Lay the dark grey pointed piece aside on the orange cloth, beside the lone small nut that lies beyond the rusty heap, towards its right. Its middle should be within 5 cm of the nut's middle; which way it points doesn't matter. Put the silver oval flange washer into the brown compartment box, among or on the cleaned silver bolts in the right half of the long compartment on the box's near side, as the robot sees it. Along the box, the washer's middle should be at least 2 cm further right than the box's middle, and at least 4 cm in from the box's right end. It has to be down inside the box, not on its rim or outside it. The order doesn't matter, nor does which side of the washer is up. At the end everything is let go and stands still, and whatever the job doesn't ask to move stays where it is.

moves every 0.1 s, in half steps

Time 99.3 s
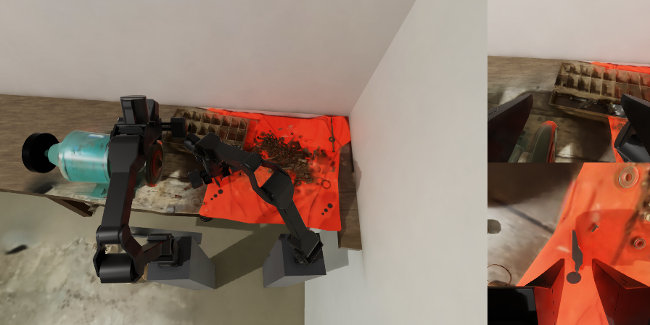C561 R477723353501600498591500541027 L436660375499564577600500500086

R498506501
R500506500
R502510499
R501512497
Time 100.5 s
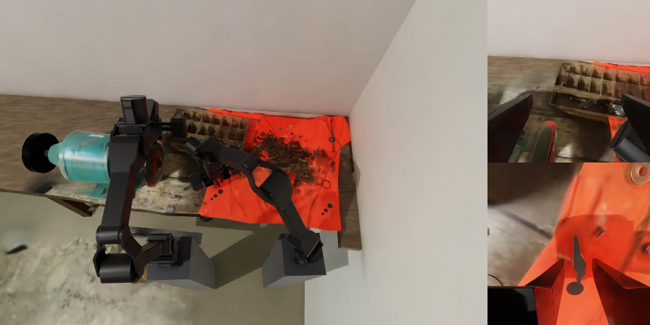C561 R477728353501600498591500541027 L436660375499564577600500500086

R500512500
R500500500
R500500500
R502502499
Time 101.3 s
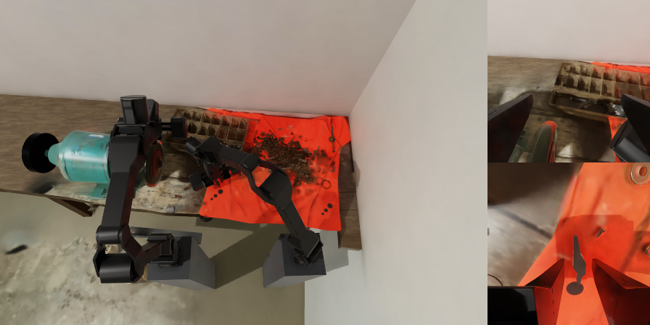C561 R477728353501600498591500541019 L436660375499564577600500500086

R499500498500500500473
R500500500500500500487
R498498501501500502491
R502502499500500500491
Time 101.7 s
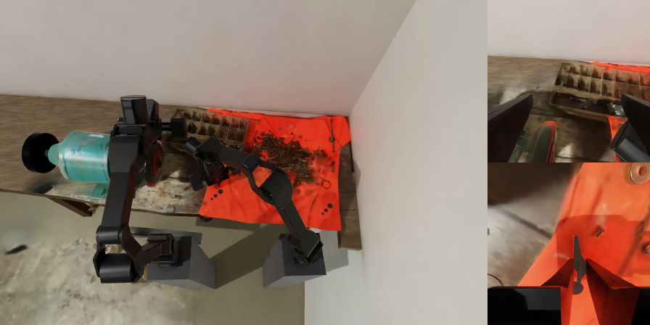C561 R477728353501600498591500541009 L436660375499564577600500500086

R499502498500500500491
R500486500
R500470500
R503458503
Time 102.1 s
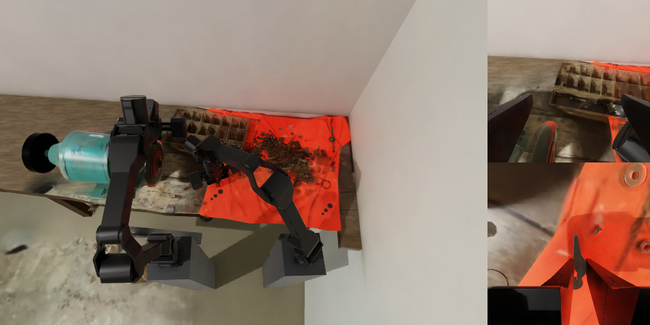C561 R477724353500600499591500541009 L436660375499564577600500500086

R506456506
R513452508
R517446513
R522444516
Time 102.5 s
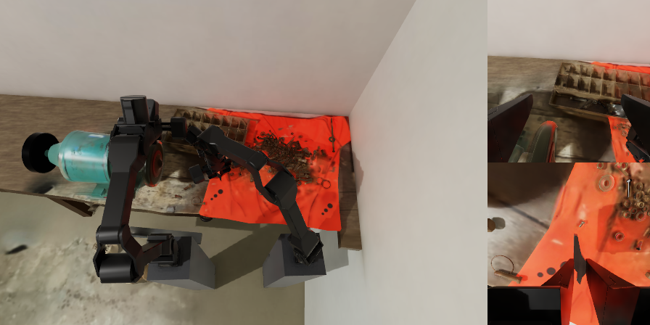C561 R479716354501600498591500541009 L436660375499564577600500500086

R525442519
R516466511
R504488505
hold
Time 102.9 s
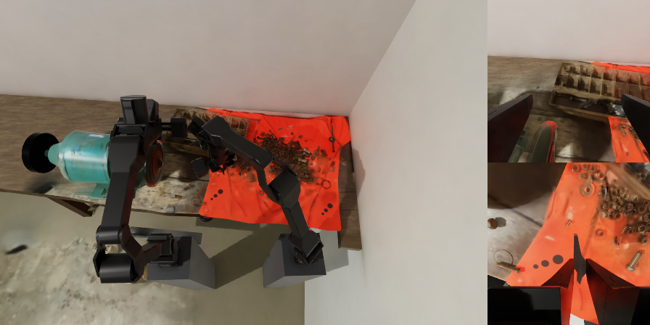C561 R482708357500600498591500541009 L436660375499564577600500500086

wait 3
R504500505
R511504521500496500491
R524504547503496501491
R537506572505494503491
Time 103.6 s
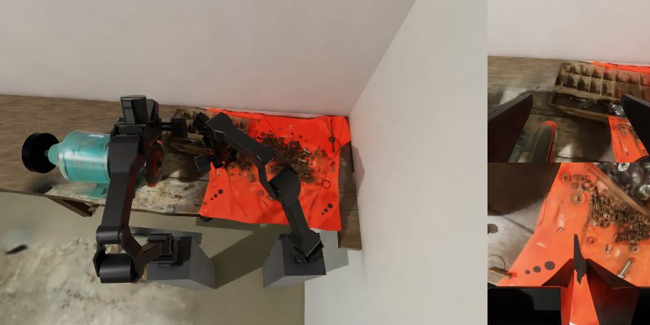C561 R485709363500600499590501543009 L436660375499564577600500500086

R552510590508492504491
R569512603508490504491
R589514613510490503491
R607514616511490502491
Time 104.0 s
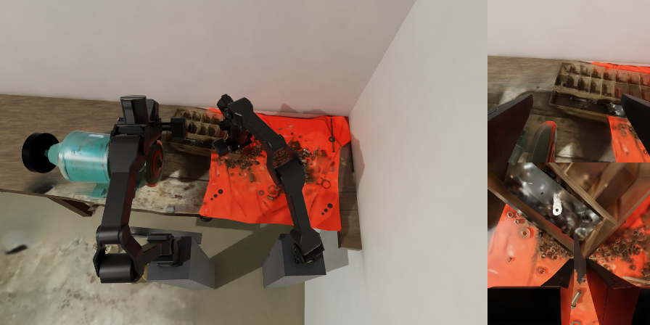C561 R501712384497600504588501548009 L436660375499564577600500500086

R623516615511488501491
R637516610512488498491
R646516600511488496491
R651516584511488494491
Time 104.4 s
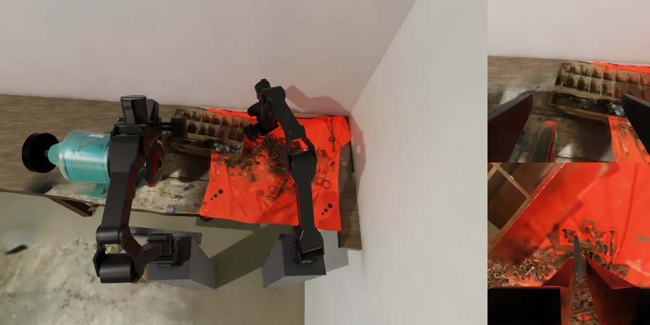C561 R528715405496599511583497555009 L436660375499564577600500500086

R650518569511490494491
R644514557510490492491
R629514543508492493491
R609512529506492494491
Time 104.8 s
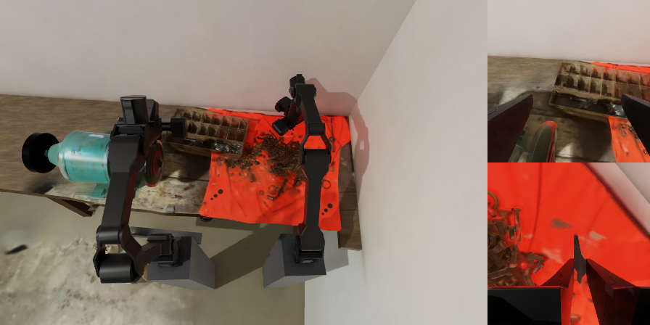C561 R555719415499599517579491560009 L436660375499564577600500500086

R582510517505494496491
R547504509
R518502504
hold
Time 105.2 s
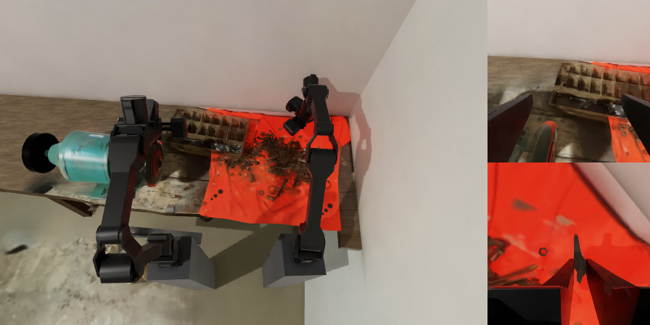C561 R564720417500598519578489561009 L436660375499564577600500500086

hold
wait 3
R499504498
R500508500
R501510497
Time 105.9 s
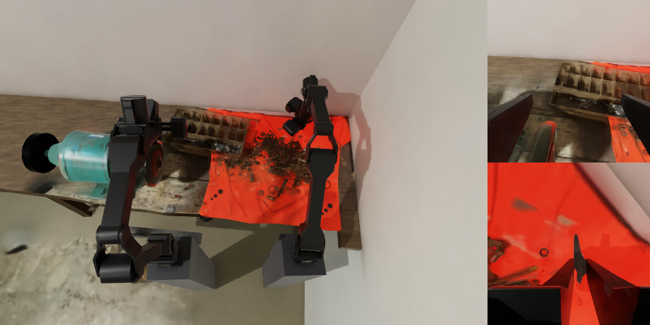C561 R564721416500598518578489562009 L436660375499564577600500500086

R502508499
R501508497
R502508499
R501508497
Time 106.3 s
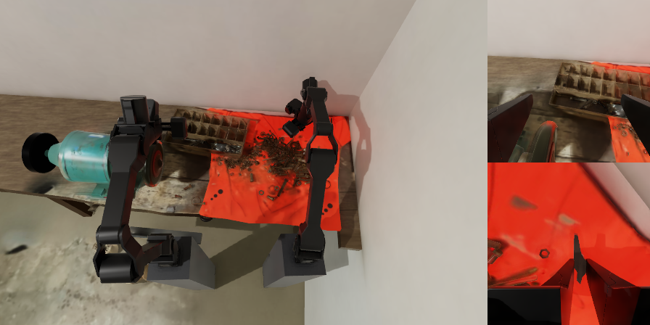C561 R564723416500598518578489562009 L436660375499564577600500500086

R500506500
R502508499
R500508500
R502510499
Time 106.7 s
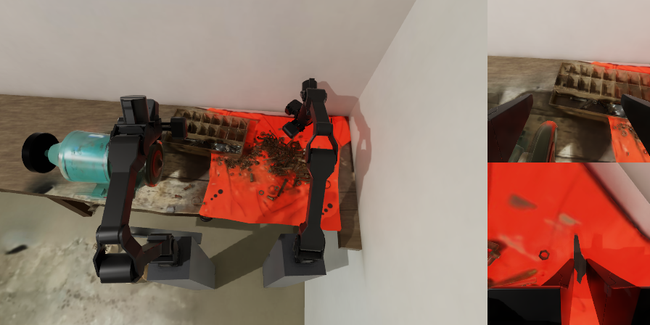C561 R564724416500598518578489562009 L436660375499564577600500500086

R500510500
R500510500
R500510500
R499512498
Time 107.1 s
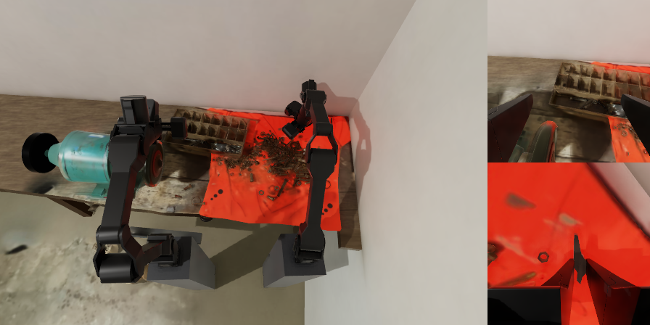C561 R564725416500598519578489562009 L436660375499564577600500500086

R500510500
R500510500
R500508500
R502510499
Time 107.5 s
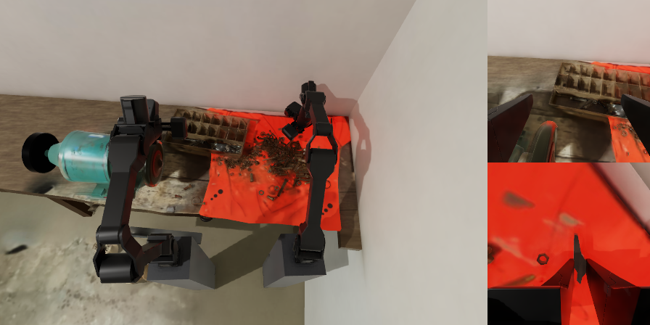C561 R564727416500598519578488561009 L436660375499564577600500500086

R500512500
R500500500
R500500500
hold
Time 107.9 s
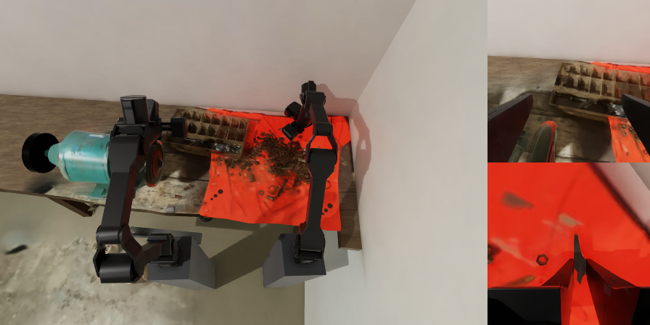C561 R564727416500598519578489561009 L436660375499564577600500500086

hold
hold
R500502500500500500514
R500498500502500499514
R500484500502500499513
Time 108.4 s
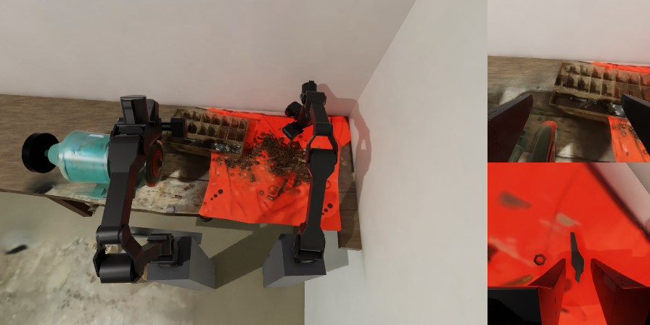C561 R564727417500598520578488561024 L436660375499564577600500500086

R499472498
R500448494
R500434487
R498422475
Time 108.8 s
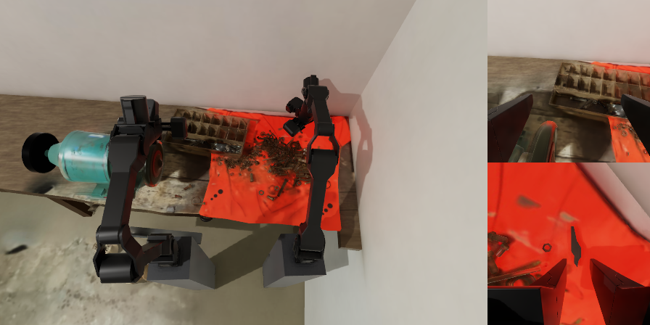C561 R564717414500598519578488561022 L436660375499564577600500500086

R497420467
R499448477
R500482494
hold
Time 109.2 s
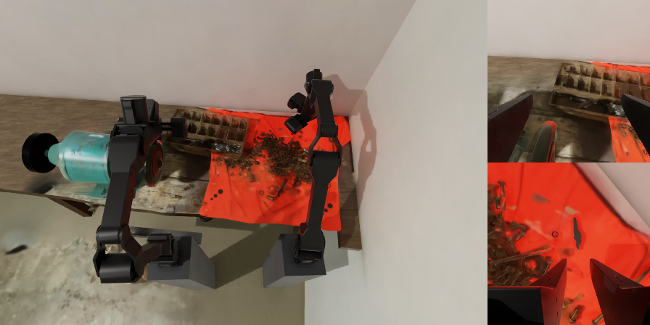C561 R564709411500598519578488561022 L436660375499564577600500500086

hold
hold
hold
hold
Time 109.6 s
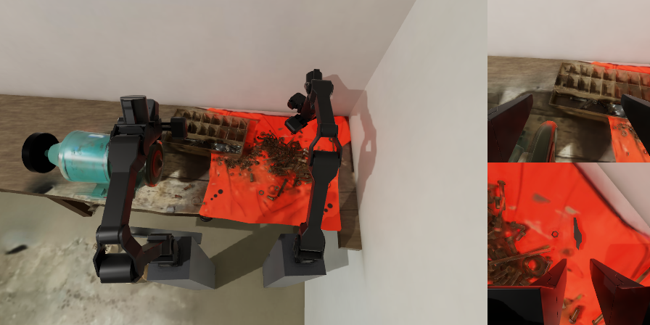C561 R564709411500598519578488561022 L436660375499564577600500500086

hold
hold
hold
hold
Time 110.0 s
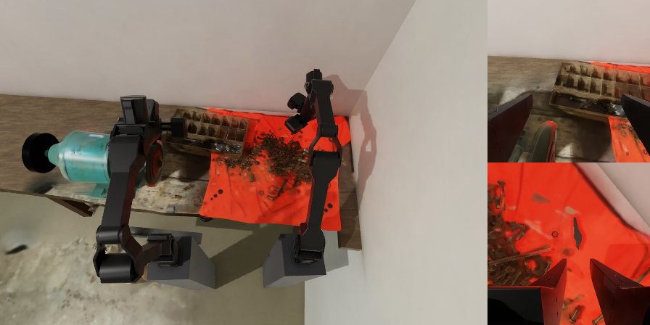C561 R564709411500598519578488561022 L436660375499564577600500500086

hold
hold
hold
hold
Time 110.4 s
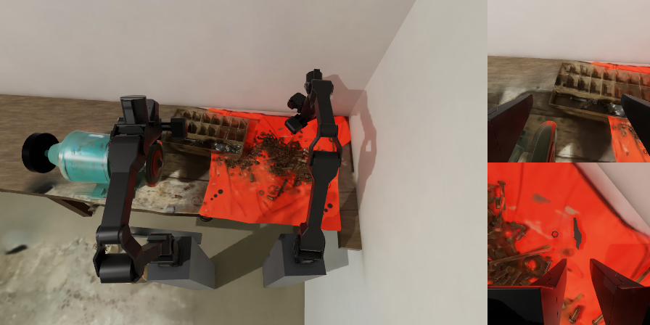C561 R564709411500598519578488561022 L436660375499564577600500500086

done
